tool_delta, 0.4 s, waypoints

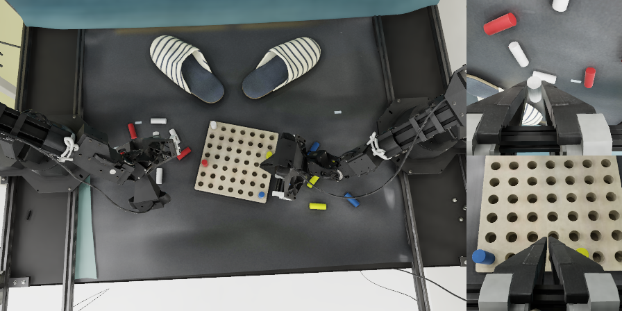R 74 826 158, -73 67 16, 22 0 98, 0. L -194 796 208, 9 88 46, -97 17 -15, 12. Camera 875, 0 98 22, 100 0 0

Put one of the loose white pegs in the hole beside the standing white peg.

R489495510500500500500 L478430490534541426488
